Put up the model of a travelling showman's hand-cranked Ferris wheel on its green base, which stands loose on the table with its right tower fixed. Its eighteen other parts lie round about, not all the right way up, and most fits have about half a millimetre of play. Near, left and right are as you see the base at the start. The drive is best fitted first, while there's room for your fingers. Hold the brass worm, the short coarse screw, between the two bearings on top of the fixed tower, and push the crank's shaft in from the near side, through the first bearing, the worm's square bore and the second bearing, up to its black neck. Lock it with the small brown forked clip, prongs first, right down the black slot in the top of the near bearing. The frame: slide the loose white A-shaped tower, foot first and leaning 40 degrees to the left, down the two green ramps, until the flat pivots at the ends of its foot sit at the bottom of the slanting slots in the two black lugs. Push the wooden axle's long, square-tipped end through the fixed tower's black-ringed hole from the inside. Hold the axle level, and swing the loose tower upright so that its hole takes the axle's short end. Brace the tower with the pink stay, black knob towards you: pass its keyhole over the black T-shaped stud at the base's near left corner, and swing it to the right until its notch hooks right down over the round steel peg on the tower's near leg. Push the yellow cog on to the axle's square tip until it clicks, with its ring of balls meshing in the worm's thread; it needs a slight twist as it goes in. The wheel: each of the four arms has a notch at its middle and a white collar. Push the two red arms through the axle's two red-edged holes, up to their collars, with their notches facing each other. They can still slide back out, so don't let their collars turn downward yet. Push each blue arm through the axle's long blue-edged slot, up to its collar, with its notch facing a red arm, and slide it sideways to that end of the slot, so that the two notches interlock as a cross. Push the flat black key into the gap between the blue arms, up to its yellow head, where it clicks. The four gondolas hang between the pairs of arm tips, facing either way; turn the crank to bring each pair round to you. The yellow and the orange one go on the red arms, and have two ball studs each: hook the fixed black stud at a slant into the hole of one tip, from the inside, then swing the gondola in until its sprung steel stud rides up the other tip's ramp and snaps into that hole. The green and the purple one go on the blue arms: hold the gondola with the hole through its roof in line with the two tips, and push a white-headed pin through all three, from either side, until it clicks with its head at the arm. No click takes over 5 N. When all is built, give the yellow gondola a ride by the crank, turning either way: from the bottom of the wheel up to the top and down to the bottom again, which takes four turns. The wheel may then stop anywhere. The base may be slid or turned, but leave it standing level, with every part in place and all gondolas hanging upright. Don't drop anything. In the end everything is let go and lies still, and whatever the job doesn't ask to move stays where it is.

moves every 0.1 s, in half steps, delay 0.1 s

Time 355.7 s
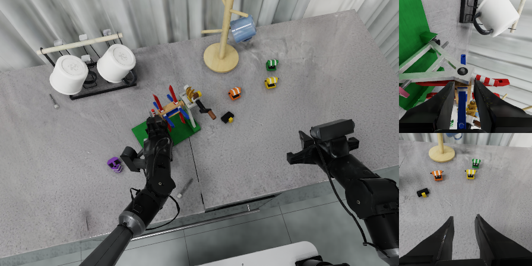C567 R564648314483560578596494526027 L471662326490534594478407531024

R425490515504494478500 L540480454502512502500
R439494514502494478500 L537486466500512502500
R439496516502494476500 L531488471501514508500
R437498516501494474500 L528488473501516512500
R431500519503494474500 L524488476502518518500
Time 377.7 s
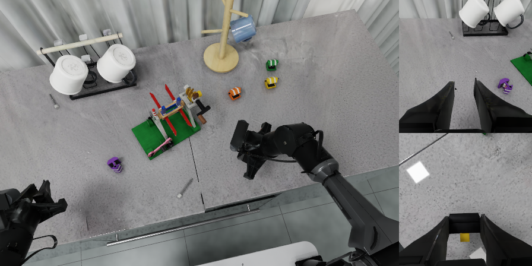C567 R530678309466593515535497594039 L406647278484556581598499521024

R486536475494492503490
R486534477492492503490
R486526483492494503490
R485522489492496503490
R485524491492498503490
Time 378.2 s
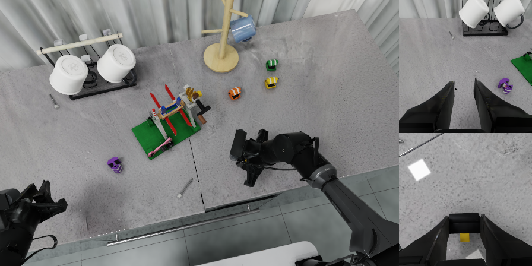C567 R529683306465593514530497595039 L406647278484556581598499521024

R483528494492500503490
R483532494492500503490
R483534494490500501490
R485530493490500501490
R487526491490500501490
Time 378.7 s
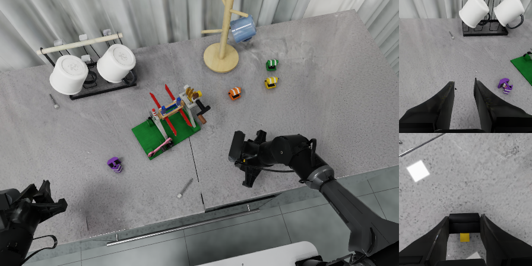C567 R528684307464592516530495595039 L406647278484556581598499521024

R489522491490500501490
R489522491490500501490
R491520491490500501490
R491520491490500501490
R493516493490500501490
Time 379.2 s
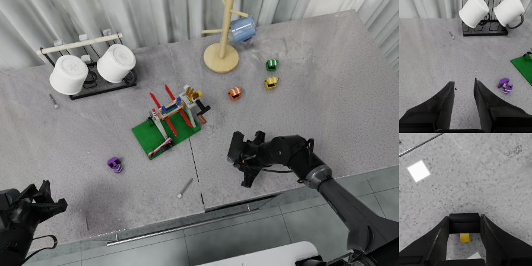C567 R528686306464592515530497595039 L406647278484556581598499521024

R495510492494500501490
R497504494
R500500496
hold
hold
hold
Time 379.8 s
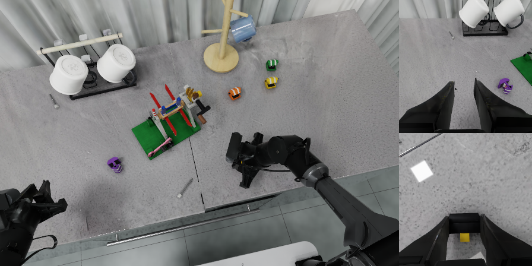C567 R527687306463592512530499595039 L406647278484556581598499521024

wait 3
R500506500498500498490
R500512500
R498514502
R498508502
R498504502
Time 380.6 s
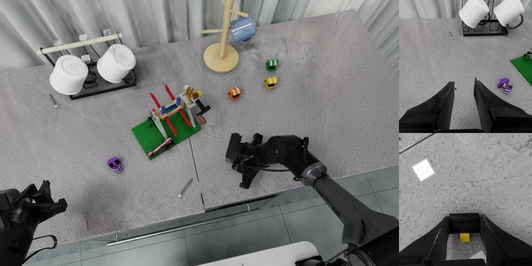C567 R527689305464593510530501595039 L406647278484556581598499521024

hold
hold
hold
hold
hold
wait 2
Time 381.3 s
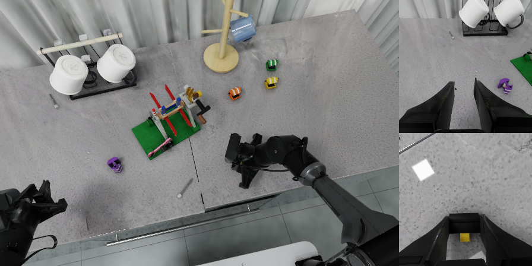C567 R527689305464593511530500595039 L406647278484556581598499521024

hold
hold
R502500500500498498516 L525484506502504500500
R500500500500498498516 L550468513506510501500
R500500500500498500513 L568456518510512501500
L549462511510508501500
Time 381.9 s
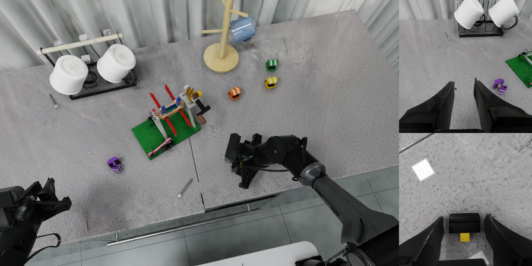C567 R526689305464593511530500596053 L411645280487556582598498517024

R504490500 L550462515512508503500
R506480499 L556458523515512505500
R508472497 L569452529518514504500
R508474497 L546458522517508504500
R508470497 L547466528517508504500
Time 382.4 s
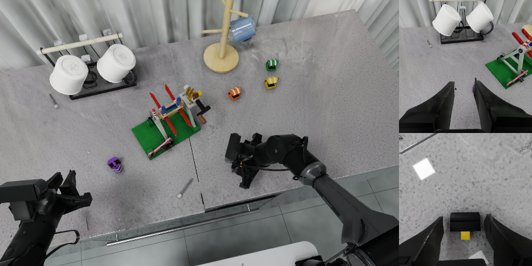C567 R527688305464593510528501596054 L424641283495553585600497508024

R510468497 L554470537518510504500
R512464497 L567470548520514504500
R510470499 L546474538517510504500
R508476499498504500500 L546478540517510504500
R506482499 L551482545518510504500
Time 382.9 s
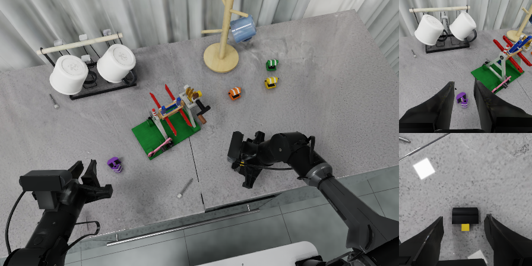C567 R528684305464593510528500596054 L435639290501549587600496500024

R506484499 L555482549520512504500
R504486500 L548480542518512504500
R504486500 L531476525517508504500
R504484500500504502500 L517472514515506505500
R506484499498506502500 L509472507515504505500
